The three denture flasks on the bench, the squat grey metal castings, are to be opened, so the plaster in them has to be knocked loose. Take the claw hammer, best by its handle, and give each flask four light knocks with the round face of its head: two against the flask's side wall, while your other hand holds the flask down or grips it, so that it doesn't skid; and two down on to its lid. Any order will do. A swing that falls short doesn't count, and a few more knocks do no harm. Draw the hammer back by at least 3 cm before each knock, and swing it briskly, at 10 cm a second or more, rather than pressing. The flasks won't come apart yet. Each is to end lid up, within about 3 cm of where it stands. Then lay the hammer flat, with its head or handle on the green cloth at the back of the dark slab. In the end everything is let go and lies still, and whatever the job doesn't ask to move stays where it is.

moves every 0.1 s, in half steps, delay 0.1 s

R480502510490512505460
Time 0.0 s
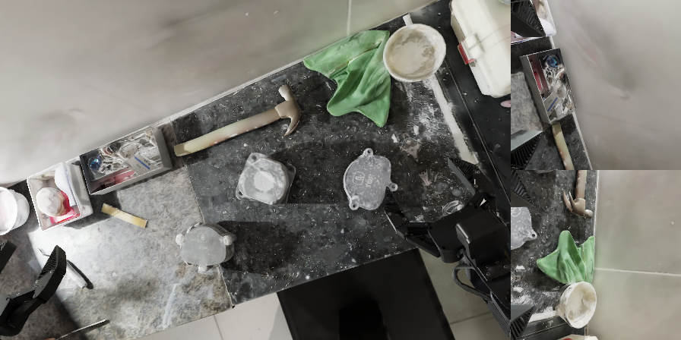C577 R528674260463556574589499545103e586606141 L367649230506560580600497495104e434638146

R460506519480524510460
R443494528480528517460e450564530
R442494530480528517467e449566540
R442496532481526515482
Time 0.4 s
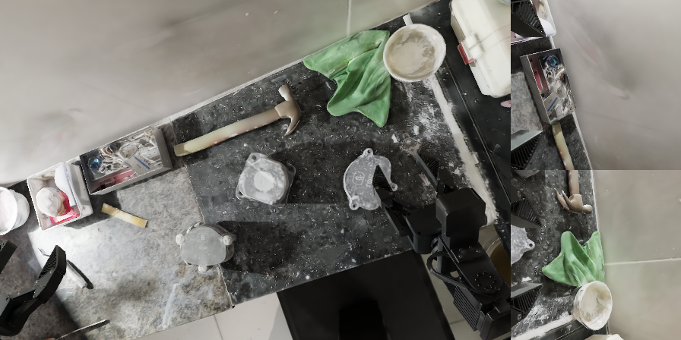C577 R521676263472564571595511529062e578614144 L367649230506560580600497495103e434638146

R441494534480526517491
R443494532480528517500e469560570
R449498534481528513500e483554579
R448502532481524513500
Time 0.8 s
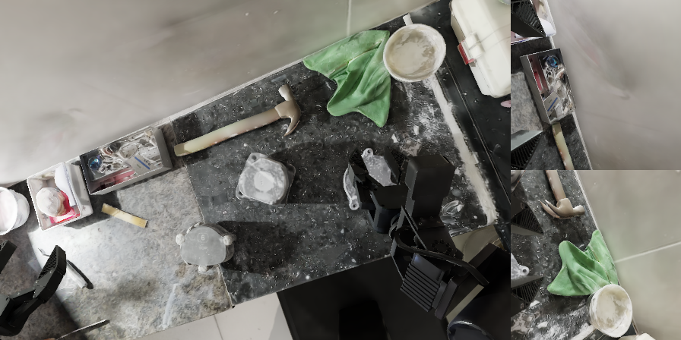C577 R510677268479573564597524505049e567626155 L367649230506560580600497495103e434638146

R445500533481526515500
R446500531481528515500e475536578
R444502530479526514500e478532581
R445504529479524512500
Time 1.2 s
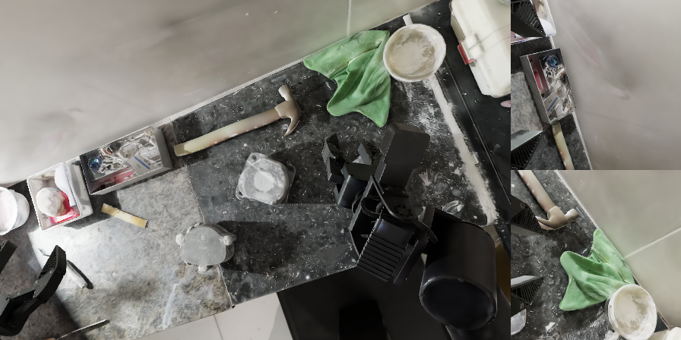C577 R500678273483581556592533480049e561634169 L367649230506560580600497495103e434638146

R444500530479526512500
R441500525478528516500e473516577
R443500528481526515500e476512581
R447504527479524512500
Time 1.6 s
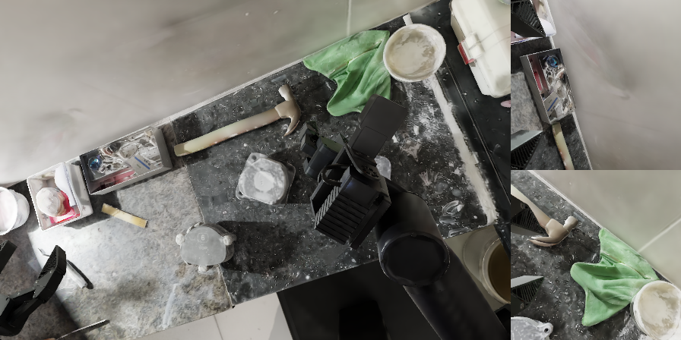C577 R490679277485588544582536456049e555638184 L367649230506560580600497495103e434638146

R445502527479526514500
R443502528479528514500e471498583
R443502526479526512500e474494586
R447506529479526512500
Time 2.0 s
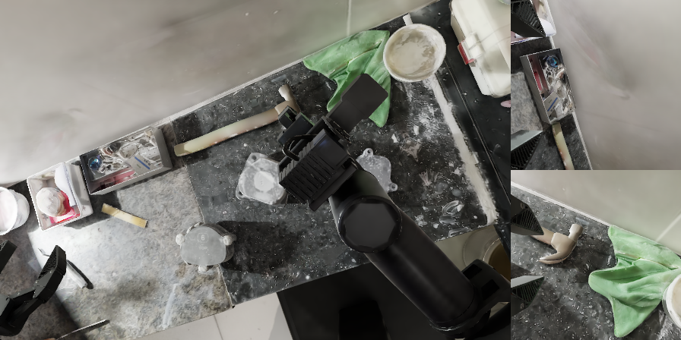C577 R479681282483593532567534435049e549639199 L367649230506560580600497495103e434638146

R447510527479526512500
R446524525479526514500e471480577
R446534525479526512500e475476578
R462542521483520507500
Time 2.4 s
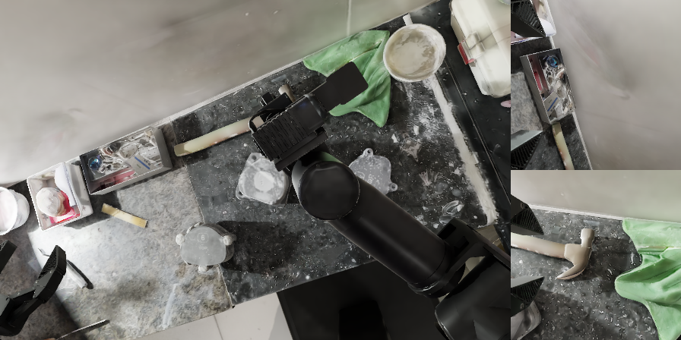C577 R468686286478596519549528417049e542636213 L367649230506560580600497495103e434638146

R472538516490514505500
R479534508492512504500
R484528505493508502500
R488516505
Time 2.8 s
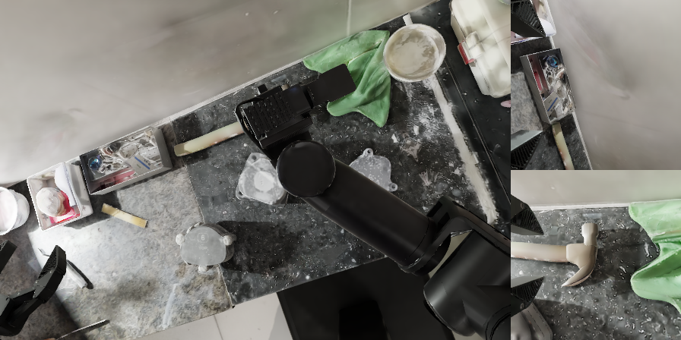C577 R463694288476596513539522410049e539633220 L367649230506560580600497495103e434638146

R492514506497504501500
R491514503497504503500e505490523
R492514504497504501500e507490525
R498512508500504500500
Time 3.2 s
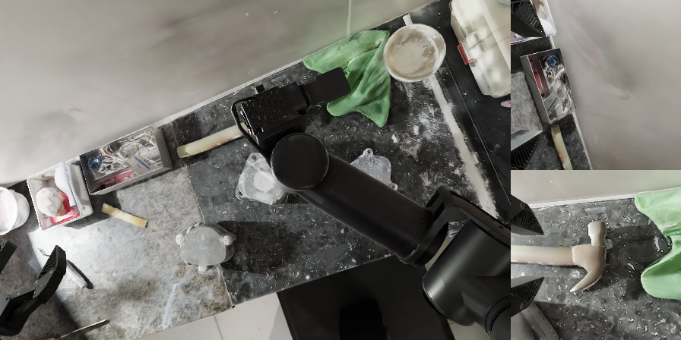C577 R461697288475596511536520409049e538631224 L367649230506560580600497495103e434638146

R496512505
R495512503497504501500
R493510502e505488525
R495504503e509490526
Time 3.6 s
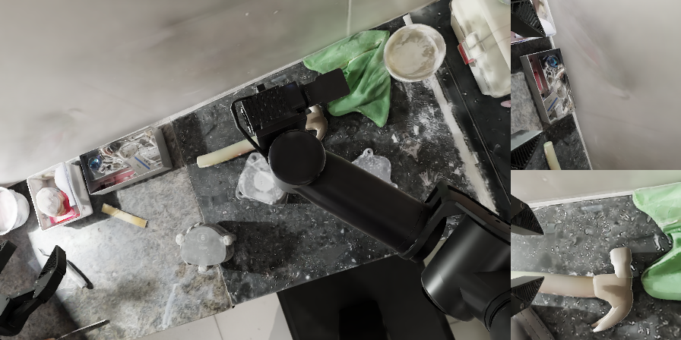C577 R460700288474596510533519408049e538630225 L367649230506560580600497495103e434638146

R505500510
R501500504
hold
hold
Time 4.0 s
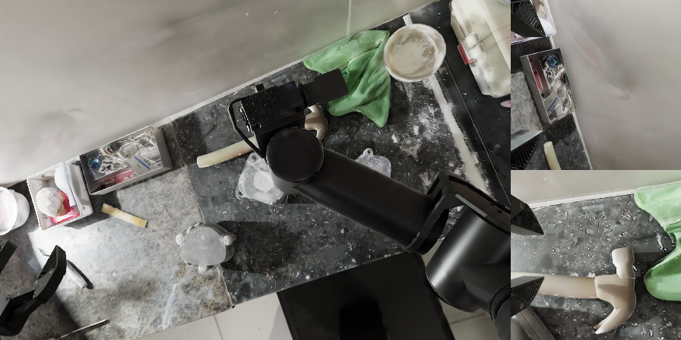C577 R459700289474596511533519408049e539630228 L367649230506560580600497495103e434638146

hold
R528500490
R555502480
R551508479
R542514480e549502503
R537514482497502501500e550500508
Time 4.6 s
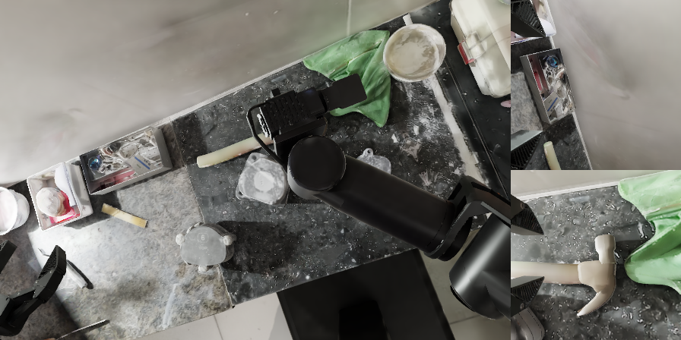C577 R467700286474596511533519407049e547632226 L367649230506560580600497495103e434638146

R539514489
R528510490
R518510489
R506512496
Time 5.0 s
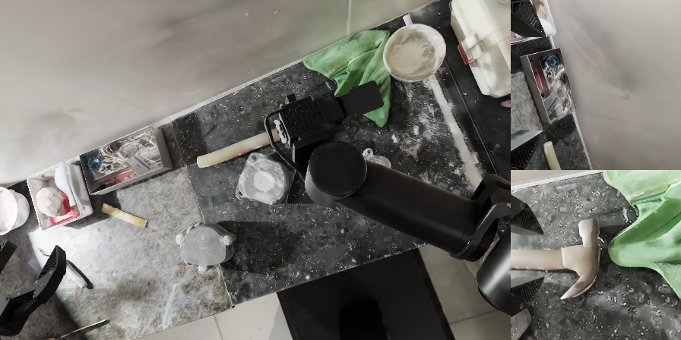C577 R474703284474596510532519407049e554632226 L367649230506560580600497495103e434638146

R496514499e505494512
R496516499e501492515
R500512506
R499514504
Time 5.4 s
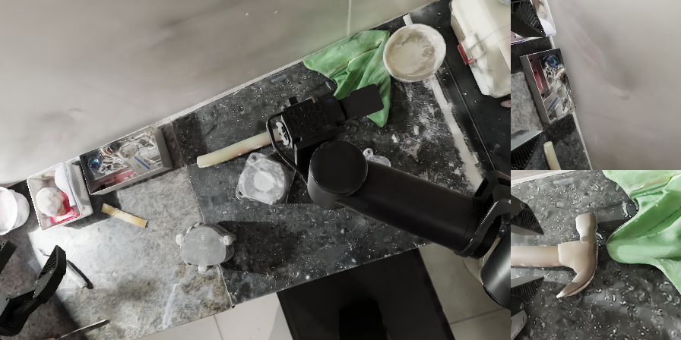C577 R473705284474596510532519407049e555631227 L367649230506560580600497495103e434638146

R497514501
R496510499
R498504499
Re501496509
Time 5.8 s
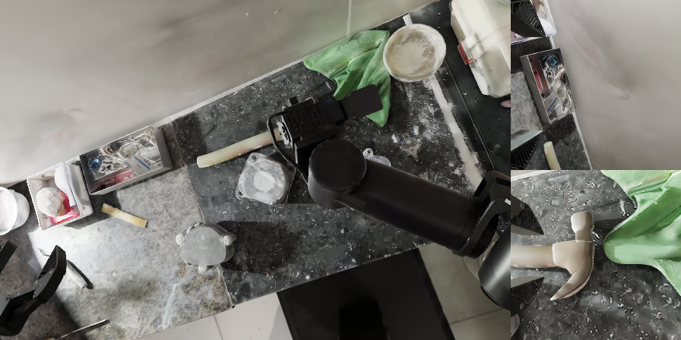C577 R473708284474596510532519407049e554631228 L367649230506560580600497495103e434638146

Re501496509
hold
hold
hold
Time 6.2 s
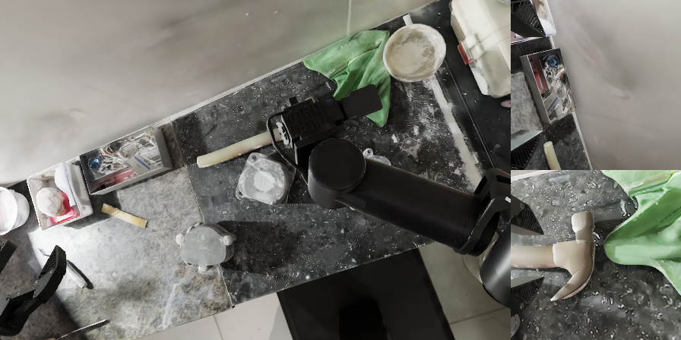C577 R473708284474596510532519407049e554631228 L367649230506560580600497495103e434638146

hold
R498506499
R496512501
R496510501
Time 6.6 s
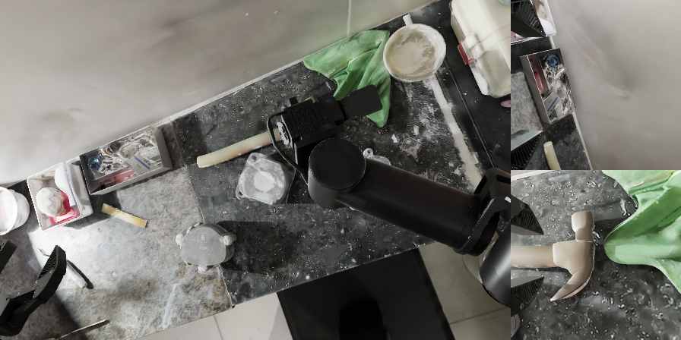C577 R473709284474596510532519407049e554631228 L367649230506560580600497495103e434638146

R494510500
R495512503
R496510501
R496510501e498494512
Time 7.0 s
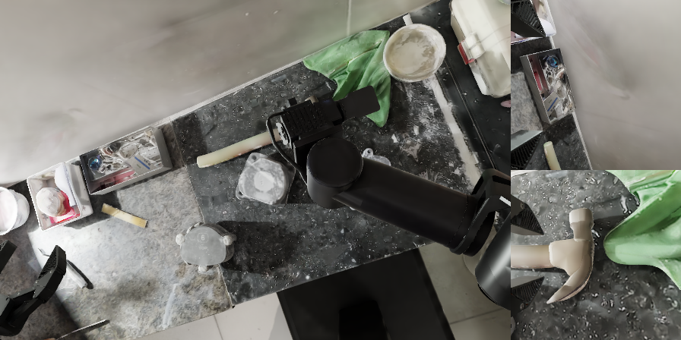C577 R473711284474596510532518407049e553631228 L367649230506560580600497495103e434638146

R493512502e498492514
R500508506
R499510504
R497514501
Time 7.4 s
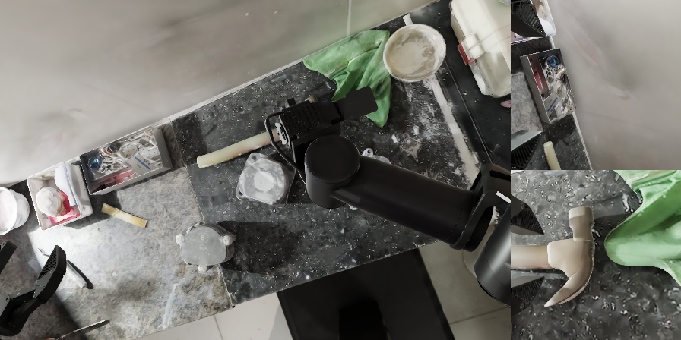C577 R472713285474596510532519407049e552630230 L367649230506560580600497495103e434638146

R496510499
R496512499
R500500500
R500500500
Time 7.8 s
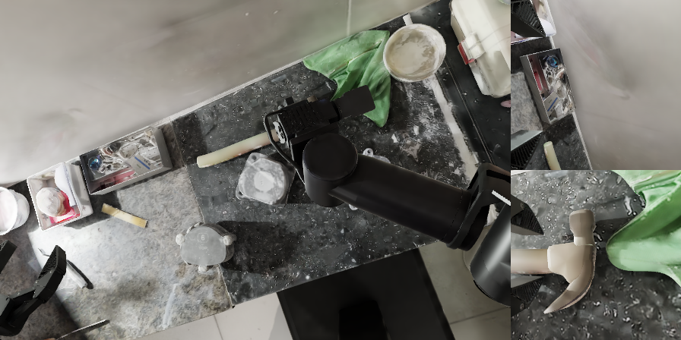C577 R471713286474596511532519407049e551630230 L367649230506560580600497495103e434638146

hold
R500500500
hold
hold
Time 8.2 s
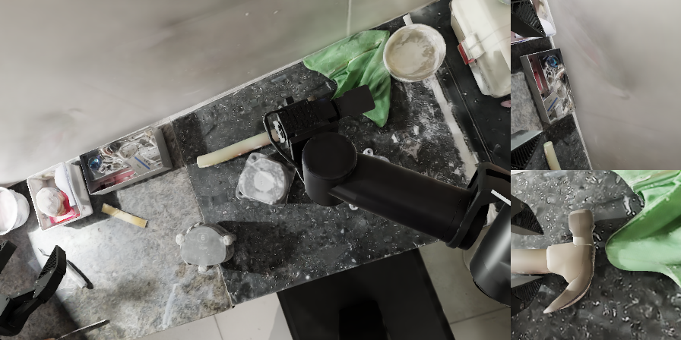C577 R471713286474596510532519407049e551630230 L367649230506560580600497495103e434638146

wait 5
R501498496502500501460
R502498492502500501460
R502500492500500500461
R501502498500500500472
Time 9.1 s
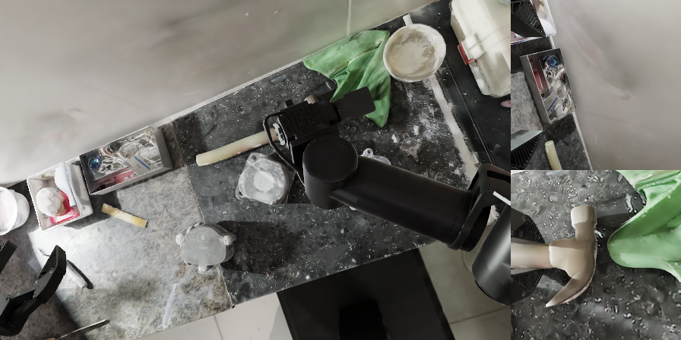C577 R471713285474596511532519407028e552630230 L367649230506560580600497495103e434638146

R499470502500500500472
R498438506500500500472
R491404516503500503490
R488390517502500507490
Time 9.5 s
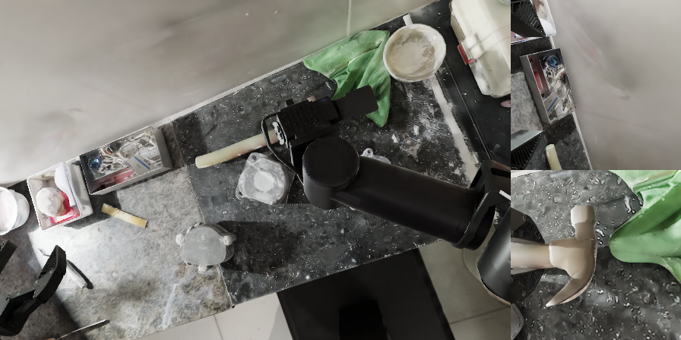C577 R472706284475596509532517407028e554629231 L367649230506560580600497495103e434638146

R490390505501496509490
R492392499501494509490
R488424473503486505490
R484454453505478504490e524486518
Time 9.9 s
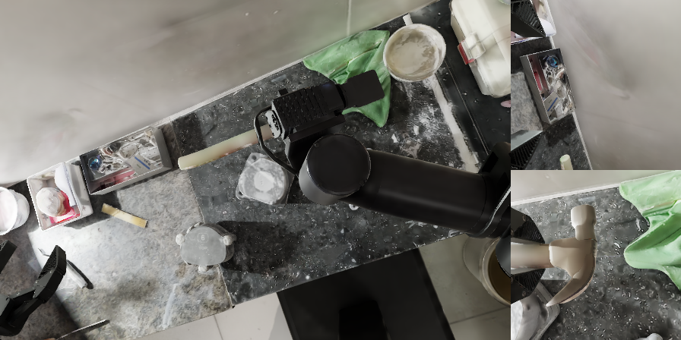C577 R471686282470595507535517408028e558626236 L367649230506560580600497495103e434638146

R485476441501478503490e522486516
R488486446504478501490
R485492443504476501490
R485498436502476501490
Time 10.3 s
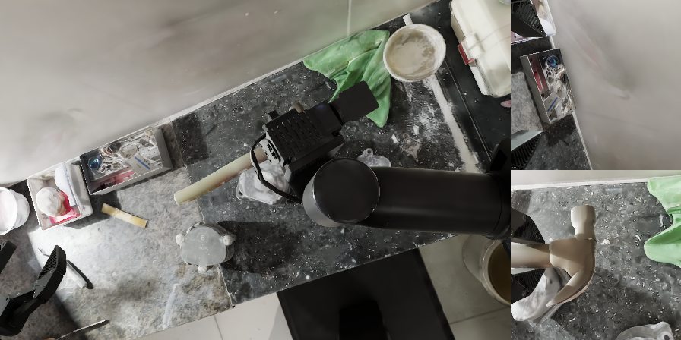C577 R468682270469595503548518414028e562624238 L367649230506560580600497495103e434638146

R485498434502476501490
R486498432502474501490e510492509
R485500434501474503490e506488513
R485496441504476501490
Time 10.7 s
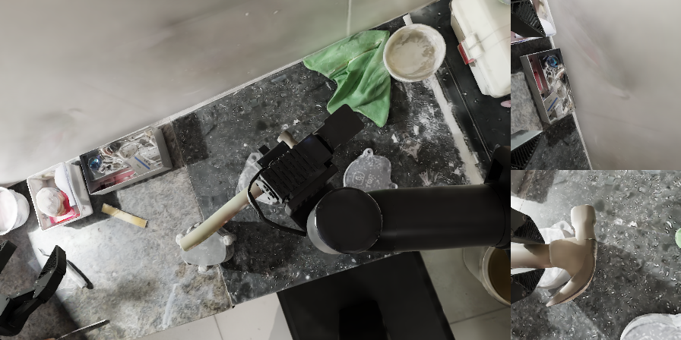C577 R466683255469595497563518424028e564624237 L367649230506560580600497495103e434638146

R485496436502474501490
R481496433501474503490
R481496435501476503490
R481496433502474501490e486492512
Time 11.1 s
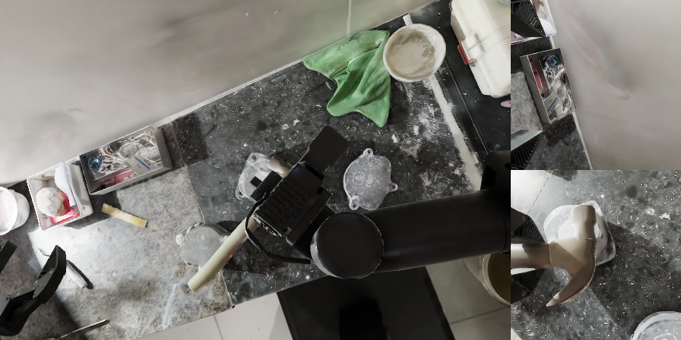C577 R464684242470595492575518436028e564623238 L367649230506560580600497495103e434638146

R481496433501476503490e484490516
R480494439503476503490
R481494433501474503490
R481494433501474503490
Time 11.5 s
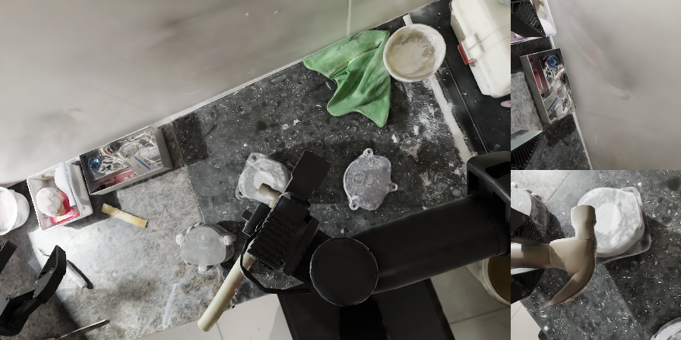C577 R461684228472595487585518450028e561623240 L367649230506560580600497495103e434638146

R483498436504478501490
R481502433504478501490
R482502431501478503490e466496508
R483506440504482501490e466494508
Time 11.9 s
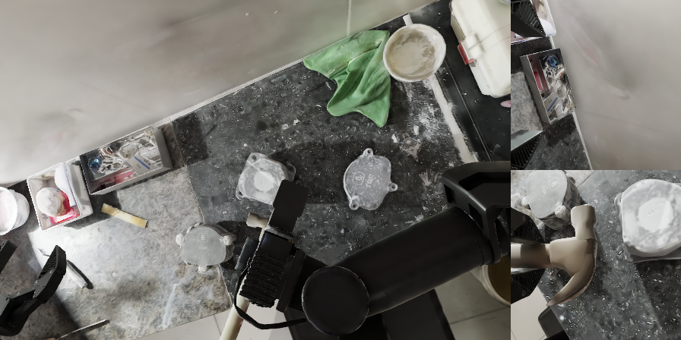C577 R459685214475595483592518465028e556624239 L367649230506560580600497495103e434638146

R484506453506488502490
R484506457503490503490
R488506465501492503490
R491502476e479494506
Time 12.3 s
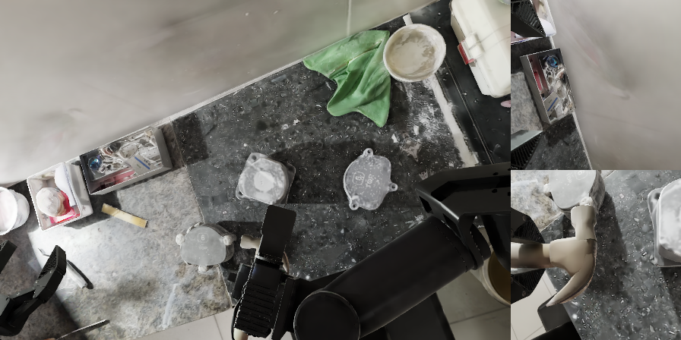C577 R457687204477596483594518473028e550624239 L367649230506560580600497495103e434638146

R490500480501496503490e478492510
R490498486504494501490
R488500486
R489500488
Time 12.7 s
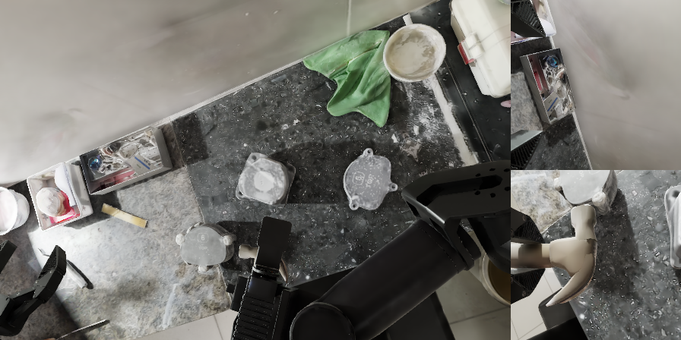C577 R457688200477596483595518476028e547623239 L367649230506560580600497495103e434638146

R490500486501496503490
R490500484
R492500487
R490498491e488494505
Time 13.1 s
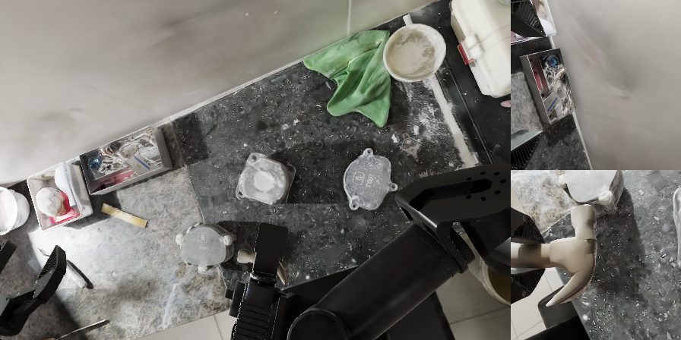C577 R456689197478596483596518478028e546624239 L367649230506560580600497495103e434638146

R493496496e489494507
R491494501
R491494501
R491494501
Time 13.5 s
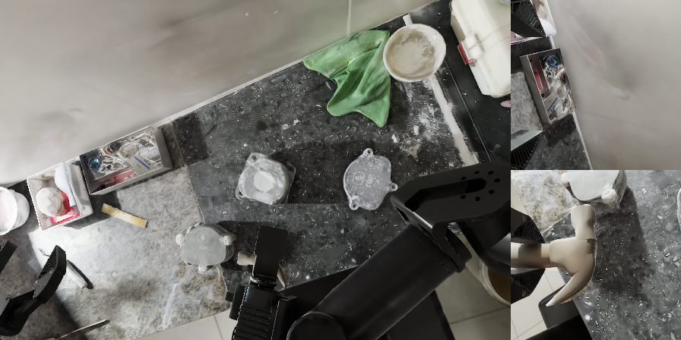C577 R456689196478596483596518478028e544623239 L367649230506560580600497495103e434638146

R491494501
R494494500
R496496501
R497498501
hold
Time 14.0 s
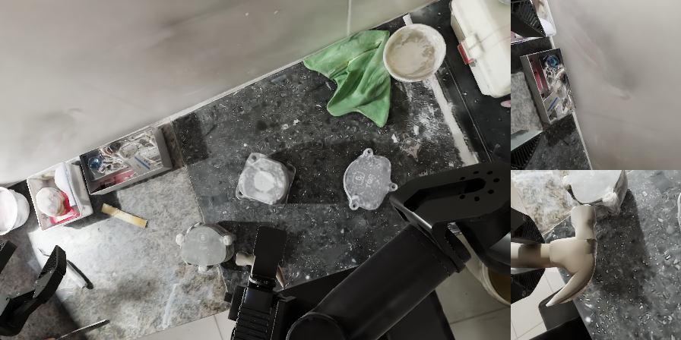C577 R455689196477596483596519478028e544623239 L367649230506560580600497495103e434638146

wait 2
L507508504497506503500e498498493
L529532514490522512500e490494474
L562568522479542519500e480486450
L600606517472558522500e472478430
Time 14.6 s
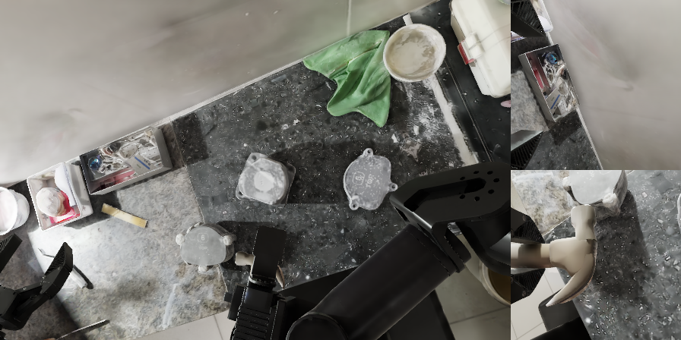C577 R455689196477596483596519478028e544623239 L371652232511564576599503484103e432637142

L636634502470572522500e467468418
L667654470472578514500e466460416
L682652436475576505500e467456418
L678636410478566497500e470456430
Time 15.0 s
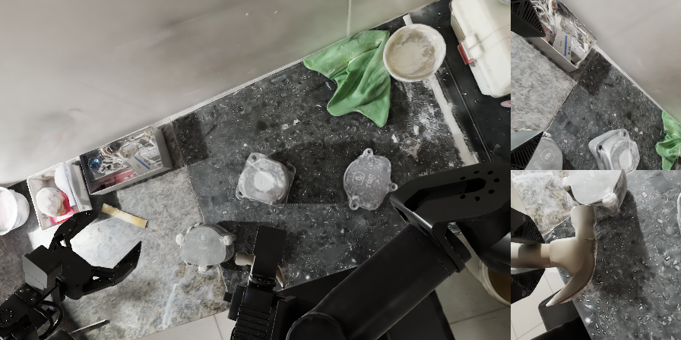C577 R455689197477596483596519478028e544623239 L399677233534578553577510437103e426632129

L647604406481552494500e475462446
L595566427487532494500e485476468
L538528466495512496500e494488486
L507508490
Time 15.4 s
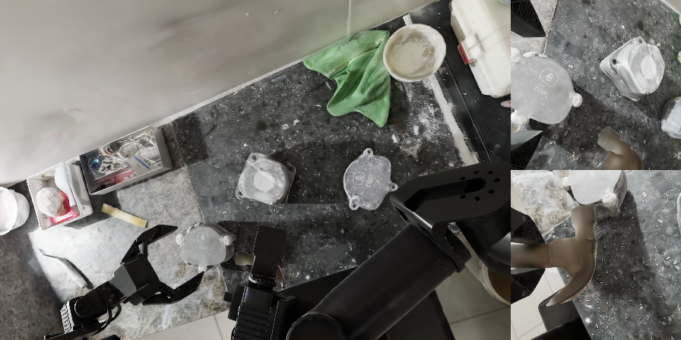C577 R455689197477596483596519478028e544623239 L424695219549581532554501416103e422625119

hold
hold
hold
L501502498500500500460
L501502498500500500460
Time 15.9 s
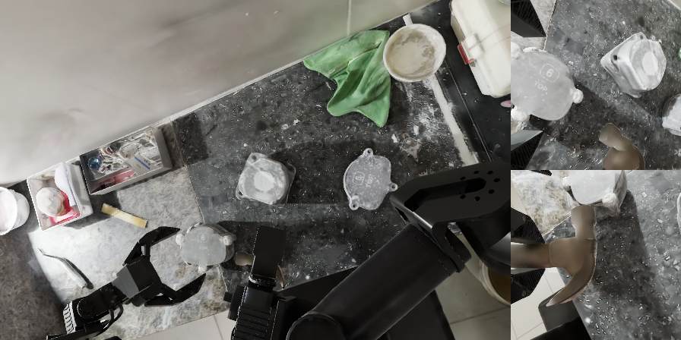C577 R455689197477596483596519478028e544623239 L424695218550581532553500415101e422625119

L501502498500500500460
L500502500500500500460
L500506500500500500468
L500510500500500500478
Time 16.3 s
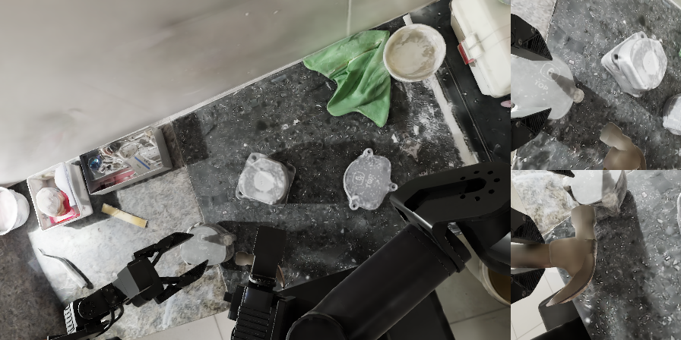C577 R455689197477596483596519478028e544623239 L424696218550581532553500415052e422625119

L499510502500500500489
L499508502
L499508504
L499510502
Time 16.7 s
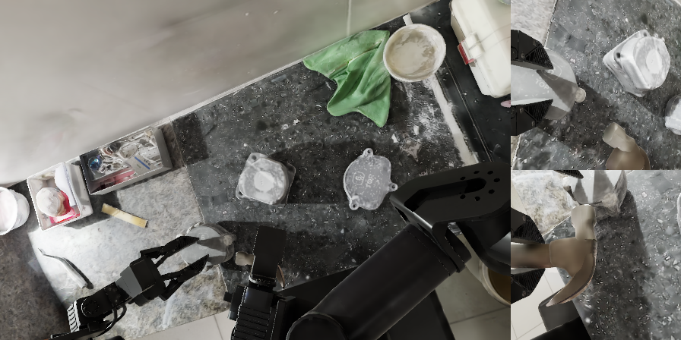C577 R455689197477596483596519478028e544623239 L424698217550581532553500415037e422625119

L497512501
L498516499
L497516497
L497516495
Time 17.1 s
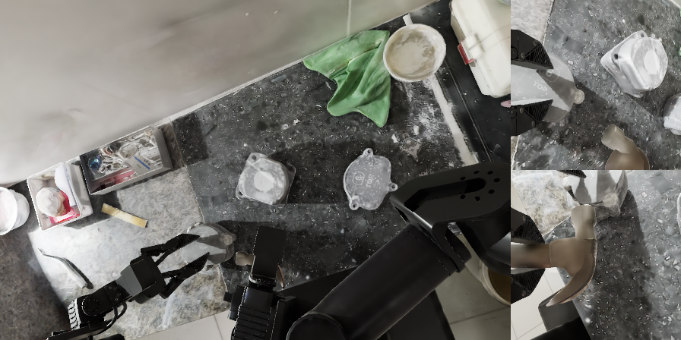C577 R455689197477596483596519478028e544623239 L425698219551580532552501415037e421625120

L496516492
L496516492
L496516492
L496516492
L496516492
L496516492
L496516492
R499520496500502500490 L496516492
R499540491500506500490 L496516492
R504554487499506497490 L496516492
